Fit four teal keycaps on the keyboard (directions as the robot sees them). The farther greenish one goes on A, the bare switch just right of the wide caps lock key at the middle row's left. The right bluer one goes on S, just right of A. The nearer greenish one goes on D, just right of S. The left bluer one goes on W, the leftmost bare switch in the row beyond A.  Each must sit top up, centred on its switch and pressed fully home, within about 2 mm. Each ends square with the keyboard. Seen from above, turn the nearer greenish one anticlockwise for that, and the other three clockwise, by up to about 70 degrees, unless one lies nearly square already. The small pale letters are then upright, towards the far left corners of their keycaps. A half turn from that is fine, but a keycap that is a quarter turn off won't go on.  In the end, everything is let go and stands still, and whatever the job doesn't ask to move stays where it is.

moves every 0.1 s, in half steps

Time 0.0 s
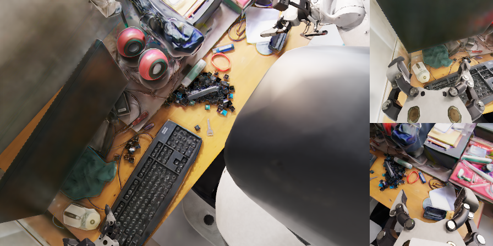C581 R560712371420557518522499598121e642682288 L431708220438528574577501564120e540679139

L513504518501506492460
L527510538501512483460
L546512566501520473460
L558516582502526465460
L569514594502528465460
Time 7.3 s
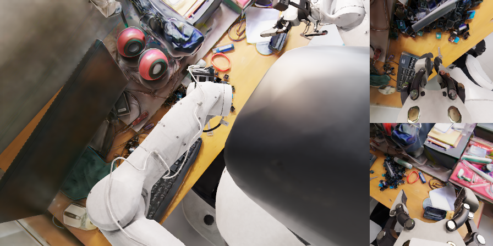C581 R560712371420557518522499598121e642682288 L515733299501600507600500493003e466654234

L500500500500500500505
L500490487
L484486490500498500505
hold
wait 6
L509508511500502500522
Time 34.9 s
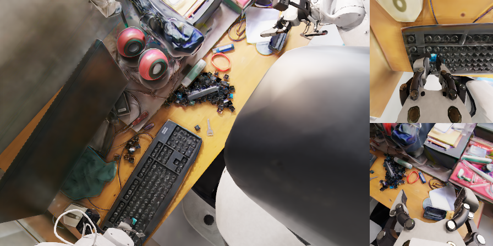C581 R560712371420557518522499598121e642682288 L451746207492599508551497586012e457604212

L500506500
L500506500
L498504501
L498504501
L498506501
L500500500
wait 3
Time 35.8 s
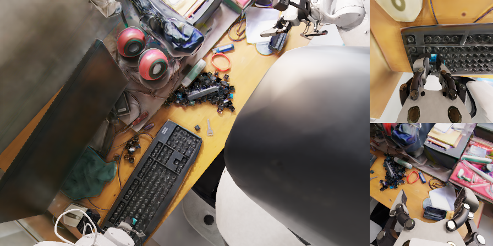C581 R560712371420557518522499598121e642682288 L451747207492599508551497586012e456605212

L500502500500500500514
hold
L500500500500500500496
L497500497500500500493
hold
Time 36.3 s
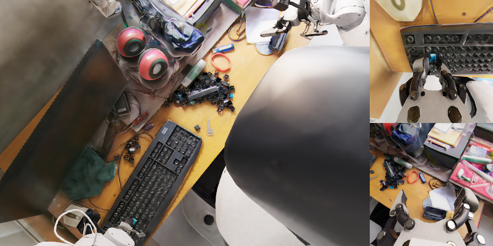C581 R560712371420557518522499598121e642682288 L452747207492599508551497586015e456605212

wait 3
L500496500
L500492500
L500484500
L503478500
L509464514500498500510
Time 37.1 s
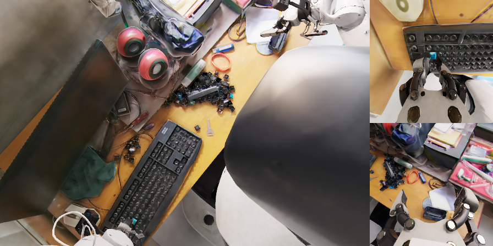C581 R560712371420557518522499598121e642682288 L452744207493599508551497586016e458601211

L518454527502496499510
L533454561512492498506
L550458586519486497500
L559468604525480495500
L562476613530474495500
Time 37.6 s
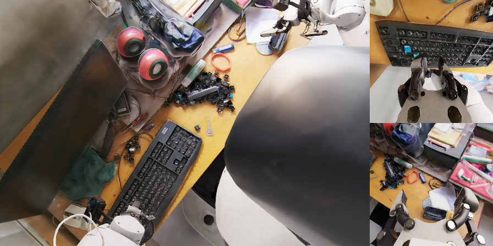C581 R560712371420557518522499598121e642682288 L460735223493598518540486590024e462593210

L563482617532468494500
L566486615535464492500
L565490618535458489500
L566494615531454487500
L565496618530452485500
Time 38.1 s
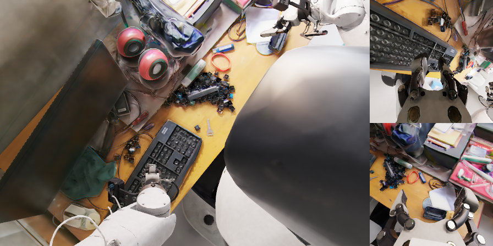C581 R560712371420557518522499598121e642682288 L475731255485589544499455590024e456604208

L567500616527448482500
L566502615519444479500
L567502613513444476500
L564502613508444472500
L562506607503444469500
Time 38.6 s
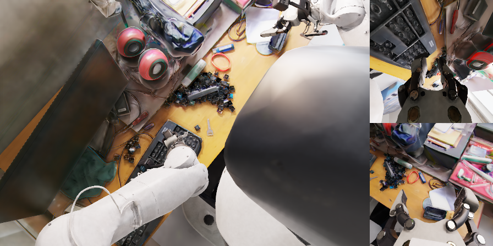C581 R560712371420557518522499598121e642682288 L488732279478587545451451571024e453623218

L558506603497446466500
L556508597492448462500
L553510591485452460500
L554514585479454457500
L544518570482464463500e535590526
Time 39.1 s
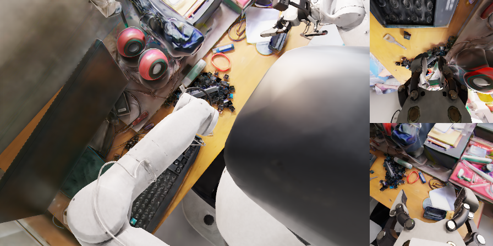C581 R560712371420557518522499598121e642682288 L503736304494597524410485540024e461643230

L532520554484474469500e534588516
L525524529489484478500
L516522518495492488500
L508512506498496494500e512530498
L505502503e506522495
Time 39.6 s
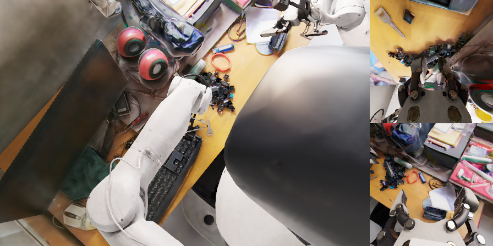C581 R560712371420557518522499598121e642682288 L506740309504598517405499531024e466655232

L506500500
hold
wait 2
L500504500496504501500
L499512498494508502500
L502514499493510504500e517526504
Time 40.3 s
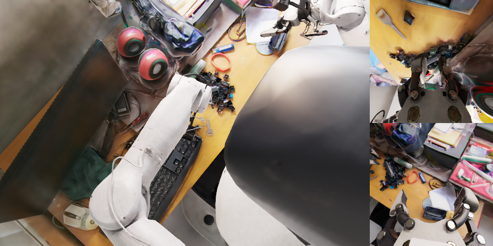C581 R560712371420557518522499598121e642682288 L507741309505599515406500533024e467656233

L502516496493510504500e518532503
L512514498494508500500
L506514498493508501500
L502510499494506502500
L502512499
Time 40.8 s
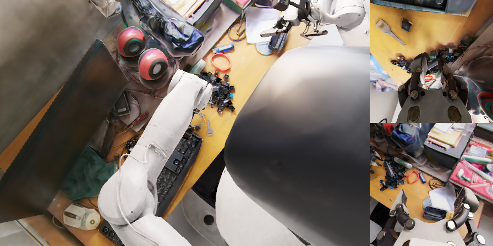C581 R560712371420557518522499598121e642682288 L506745309503600508408500540024e470661235

L504514499e510520497
L504512499e508522494
L507510499
L503512500
L503510503
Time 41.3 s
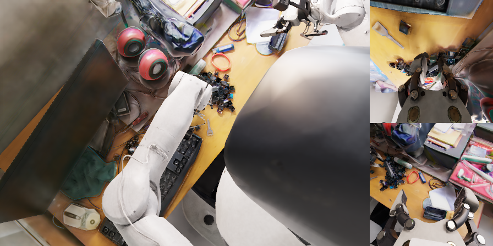C581 R560712371420557518522499598121e642682288 L506748309503600508408500540024e472664234

L504508502
L505506503
L505504503
L507502505
L505502506
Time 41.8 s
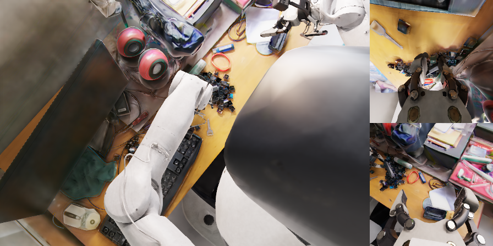C581 R560712371420557518522499598121e642682288 L507749309503600508408500540024e473664235

L505500506
L505500506
L505500503
L504500502
L504500502
L504500502
L504500502
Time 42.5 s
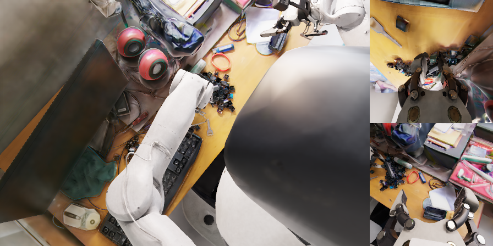C581 R560712371420557518522499598121e642682288 L507749310503600508409500540024e473664235

hold
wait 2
L502500499500500500495
L502500499500500500495
L500500500500500500490
L500500500500500500490
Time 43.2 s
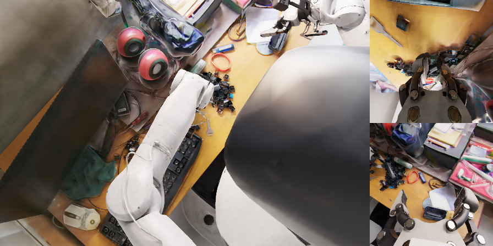C581 R560712371420557518522499598121e642682288 L507749310503600508409500541015e474664235

L500500500500500500492
L500500500500500500494
L500500500500500500495
L500500500500500500495
L500500500500500500505
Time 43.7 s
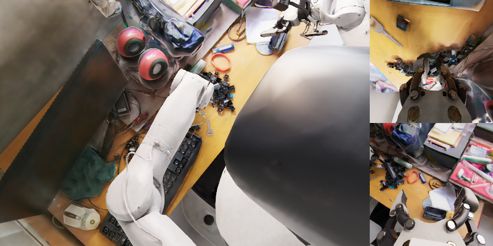C581 R560712371420557518522499598121e642682288 L507749310503600508409500541013e473664235

hold
hold
hold
L499496496
L499494493
L496484493
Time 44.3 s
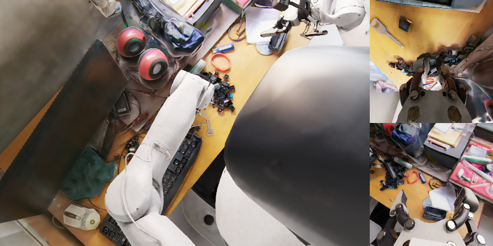C581 R560712371420557518522499598121e642682288 L508749310503600508409500541013e473664235

L495476494
L493458495
L491444492500500503500
L478424477501500510500
L465412462500500516500
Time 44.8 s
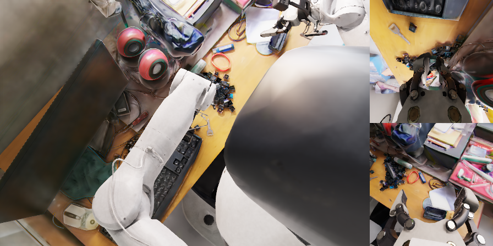C581 R560712371420557518522499598121e642682288 L505735305499600507409496540013e467657232

L453410448500500521500
L448412439499500527500
L443416433499500530500e458400475
L441418430499502530500e462386474
L441432440499502527500
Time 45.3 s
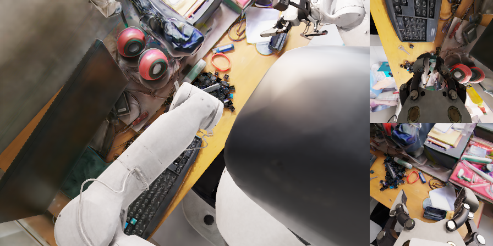C581 R560712371420557518522499598121e642682288 L492715288476597505412476540013e457638226

L455448449498500523500
L470468465499500514500e495436488
L479478478501500510500
L487488490500500506500
L495494497
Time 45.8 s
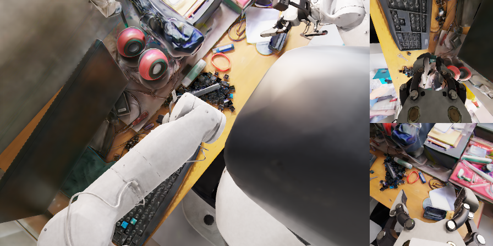C581 R560712371420557518522499598121e642682288 L486708282468594504414469541013e455627223

hold
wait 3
L496502501e499498498
L487510500503504503500e500494497
L477522498502508506500e498488494
L468532493501510507500e498484491
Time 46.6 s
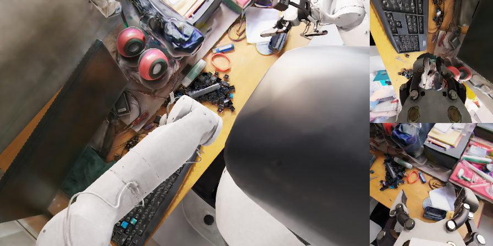C581 R560712371420557518522499598121e642682288 L483711282466594506416466543013e455625222

L457540489501512507500e498478488
L445548481499516508500e497472484
L436554471499518508500e497468481
L433556457498518507500e498466479
L428558443495518504500e499462477
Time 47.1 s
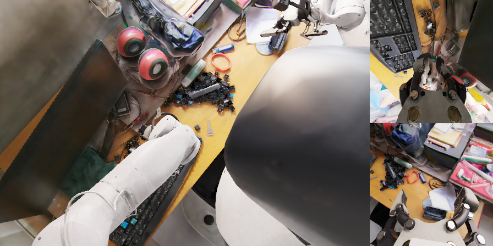C581 R560712371420557518522499598121e642682288 L469724276463592513426462555013e454618218

L426558429493516501500e499460474
L426554413490514498500e500460472
L432548398489512493500e501458470
L437540385491508489500e504456468
L445532373491504486500e504456465
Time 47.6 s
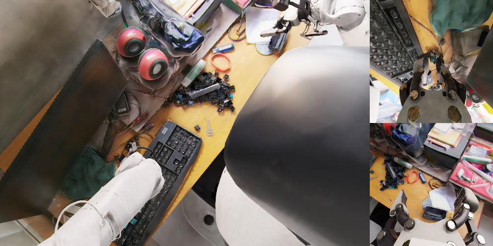C581 R560712371420557518522499598121e642682288 L455736256470595512431470565013e455609211

L454524366490500485500e506460464
L467514365492494481500e507460465
L478504369493490480500e510462465
L488494374496488480500e510464465
L500490382498486479500e511468467
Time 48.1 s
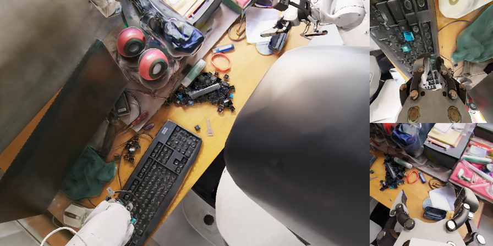C581 R560712371420557518522499598121e642682288 L449739222489599506423488562013e457598202

L509486396499484480500e511472470
L512482412500484484500e511476473
L515482427501486486500e511478475
L516484445502488487500e507484481
L512488461502490490500e507488486
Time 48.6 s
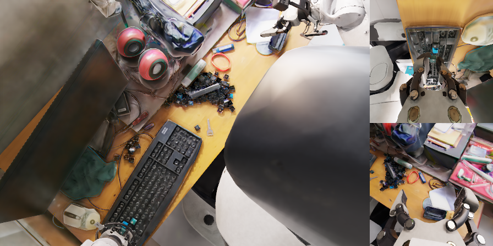C581 R560712371420557518522499598121e642682288 L452736204502600507415498553013e459593196

L509492477500494494500e504494492
L504496489e502496496
L503498497
hold
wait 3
L503506500
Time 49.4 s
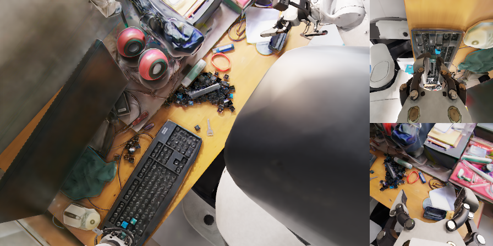C581 R560712371420557518522499598121e642682288 L453735201504600507414500551013e459593195

L503512500
L500516500
L498516501
L498516501
L498512501
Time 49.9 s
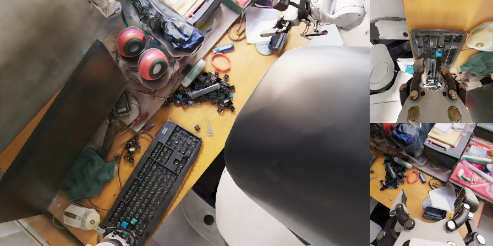C581 R560712371420557518522499598121e642682288 L453738201504600507414500551013e457596195

L498512501
L498514501
L498516501
L498516501
L498516501
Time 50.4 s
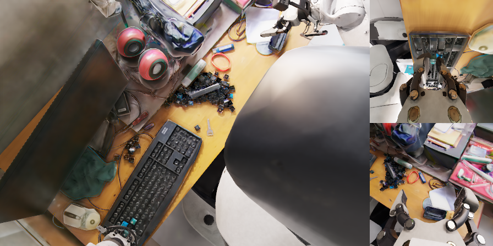C581 R560712371420557518522499598121e642682288 L453741201504600507414500551013e456599196

L498512501
L498512501e494512490
L498514501e492514488
L500512500
L498510501
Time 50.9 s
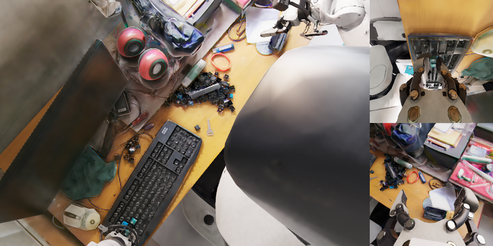C581 R560712371420557518522499598121e642682288 L454744201504600507414500551013e454601194

L498510501
L498510501
L500508500
L500506500
L500506500
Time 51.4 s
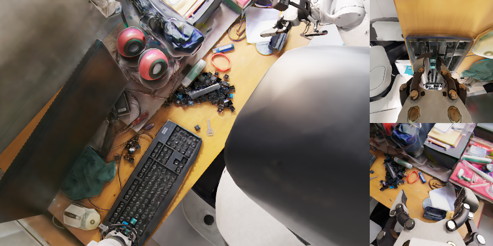C581 R560712371420557518522499598121e642682288 L453746202504600508414500551013e453603195

L500506500
L502506499
L502506499
L502506499
L498504501
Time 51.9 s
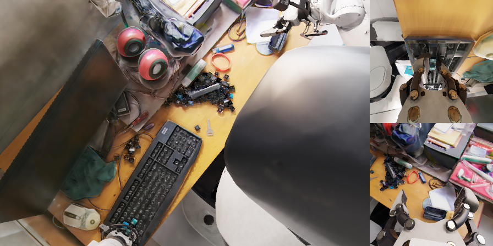C581 R560712371420557518522499598121e642682288 L454747201504600507414500551013e453604195

L498504501
L498506501
L500500500
hold
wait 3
L500500500500500500514
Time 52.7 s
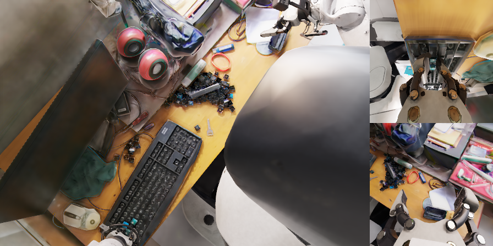C581 R560712371420557518522499598121e642682288 L454747201504600507414500551014e453604195

hold
L500500500500500500496
L497500500500500500492
L498500501500500500495
hold
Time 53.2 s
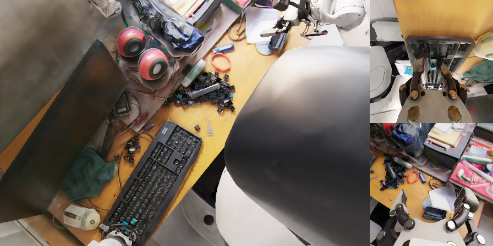C581 R560712371420557518522499598121e642682288 L453747201504600507414500551016e453604195

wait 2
L500496500
L500492500
L502484499
L500478500
L509468511501504502512
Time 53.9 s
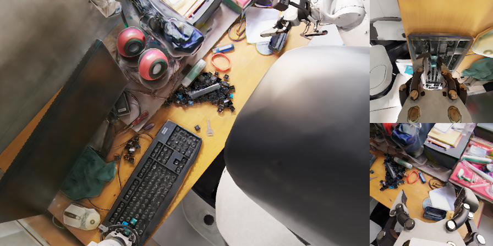C581 R560712371420557518522499598121e642682288 L454743202505600508414500551018e454601195

L517458523503506503512
L540462547504506505507
L557472570505508506500
L575484589507508502500
L579490593507504502500
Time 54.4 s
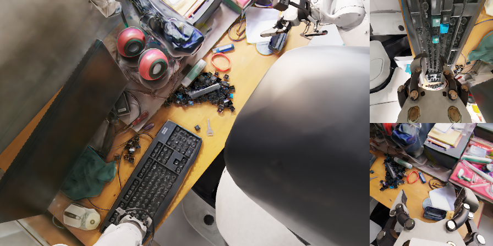C581 R560712371420557518522499598121e642682288 L466737217501599511416494554027e458596199

L583496595508500501500e485526504
L584498594507498499500e477540498
L584500596509492498500
L584500599509492498500
L584502596507492496500e479568534
